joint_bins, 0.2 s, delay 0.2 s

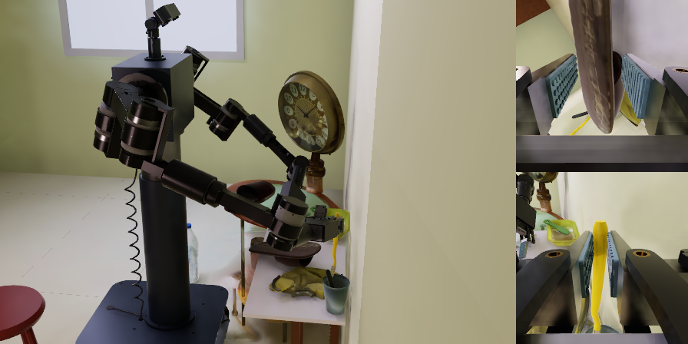R joints -17 30 -44 -8 -80 69, 582 -401 274, 36 89 -26, 93 -35 10, 12. L joints 35 86 -33 30 -56 51, 429 -100 79, -12 -90 -41, 54 29 -79, 40. Camera 525 -1775 909, -10 93 -34, 99 11 0

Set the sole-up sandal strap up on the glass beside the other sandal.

119 142 148 132 123 119 0 130 142 147 126 124 133 126
